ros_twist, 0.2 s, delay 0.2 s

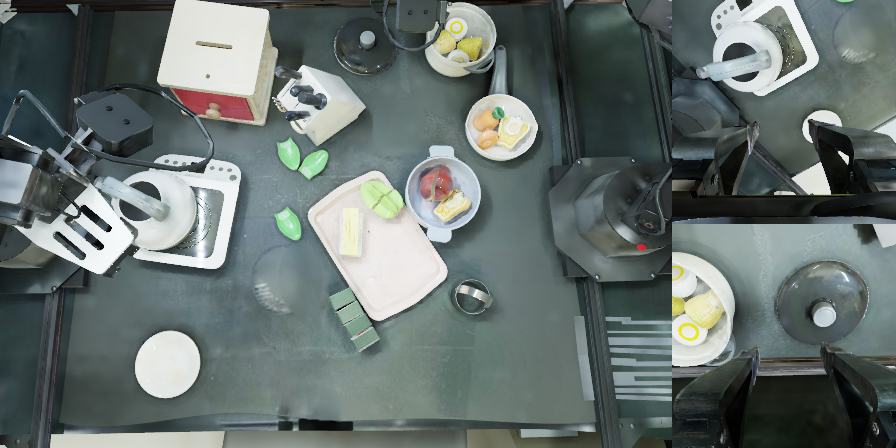R 326 -124 108, 1 -1 -100, -1 100 -1, 46. L -52 236 243, -1 2 -100, -63 -78 -1, 43. Camera -141 -11 708, 20 -1 -98, -2 -100 1

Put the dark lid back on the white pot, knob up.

right_twist: {linear: {x: 0.007, y: 0.041, z: -0.031}, angular: {x: 0.00, y: 0.00, z: 0.00}}
right_gripper: {position: 0.047}
left_twist: {linear: {x: 0.000, y: 0.000, z: 0.000}, angular: {x: 0.00, y: 0.00, z: 0.00}}
left_gripper: {position: 0.043}
